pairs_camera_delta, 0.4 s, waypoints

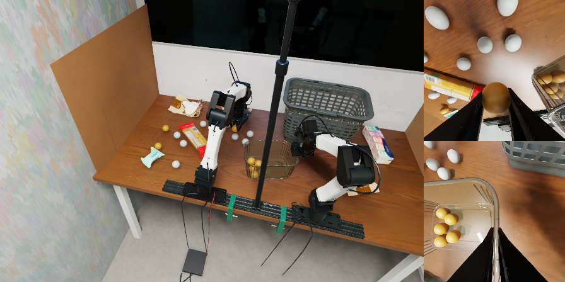R 409 58 1272, -13 27 95, 99 8 11, 7. L 127 -69 1384, -8 74 67, 74 49 -45, 34. Camera 1022, 0 -74 -68

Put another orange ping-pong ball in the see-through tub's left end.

R: position x=+0 y=+4 z=+0 rotation rx=-1.0 ry=+0.1 rz=-0.1 grip=-7 | L: position x=+81 y=+45 z=-100 rotation rx=-4.0 ry=+17.2 rz=+24.1 grip=-7
